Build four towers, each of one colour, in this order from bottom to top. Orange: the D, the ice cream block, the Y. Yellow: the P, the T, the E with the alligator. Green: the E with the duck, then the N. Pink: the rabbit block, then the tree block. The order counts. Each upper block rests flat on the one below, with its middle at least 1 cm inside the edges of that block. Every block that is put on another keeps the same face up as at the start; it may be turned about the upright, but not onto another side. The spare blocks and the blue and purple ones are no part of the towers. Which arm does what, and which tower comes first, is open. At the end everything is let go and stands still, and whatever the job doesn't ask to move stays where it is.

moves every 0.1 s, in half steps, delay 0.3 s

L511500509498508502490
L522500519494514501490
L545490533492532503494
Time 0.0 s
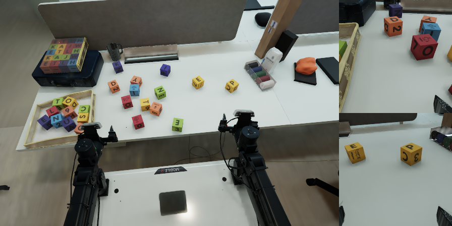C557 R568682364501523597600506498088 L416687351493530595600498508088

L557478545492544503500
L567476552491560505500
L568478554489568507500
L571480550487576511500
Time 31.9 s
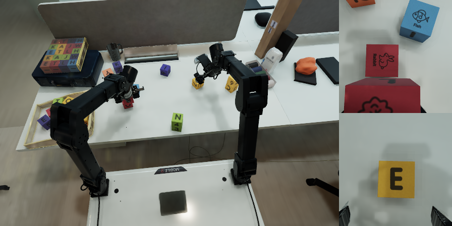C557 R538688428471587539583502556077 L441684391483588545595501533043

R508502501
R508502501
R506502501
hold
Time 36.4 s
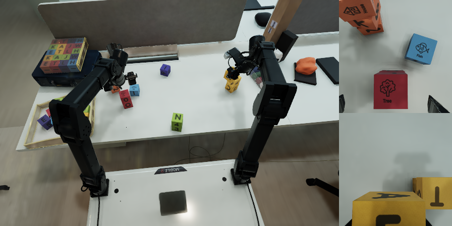C557 R570669416470587539581502559043 L434672400484588544595502532076

R523506527
R544510553500502500490
R555532565
R554550558496504500490
R532554538
R516550522
R507534513
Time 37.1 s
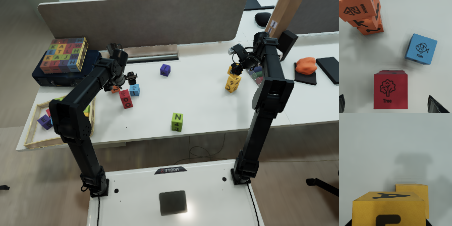C557 R577672426471587540582501558043 L434672400484588544595502532076

R503526508
R502518504500500500536
R500512502500500500536
R500508502500500500530
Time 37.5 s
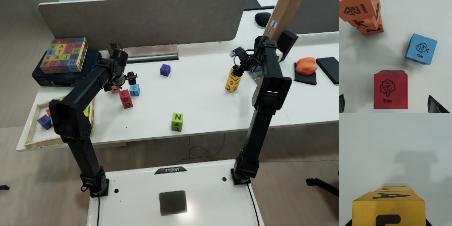C557 R581679430471587539582502557043 L434672400484588544595502532076

R500504502498500500511
R502472500
R504446496
R516424480498498500500
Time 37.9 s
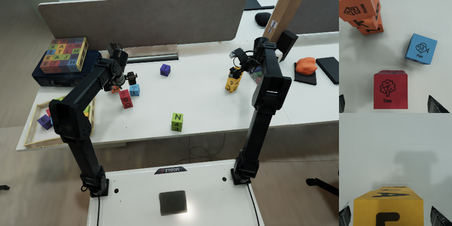C557 R581680430471587540582502557076 L434672400484588544595502532076

R526416463
R531440459494496501500
R524466465494496501500
R510498479492496501500
